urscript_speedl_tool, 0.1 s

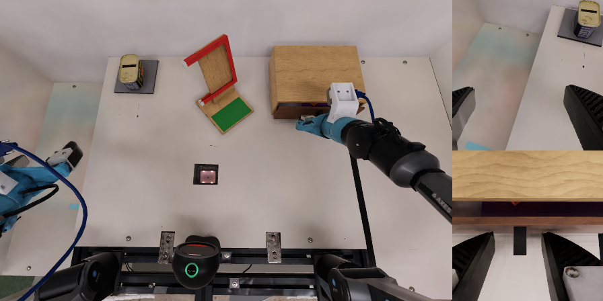R 256 545 250, 0 83 55, 100 -1 1, 48. L -391 428 115, -22 65 73, 96 0 29, 93. Camera 585, -1 96 28, 100 1 0

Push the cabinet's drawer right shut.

speedl(in_tool([0.030, 0.000, 0.018, 0.00, 0.00, 0.00]), a=5) # right
rq_move(124) # right
speedl(in_tool([0.000, 0.000, 0.000, 0.00, 0.00, 0.00]), a=5) # left
rq_move(2) # left
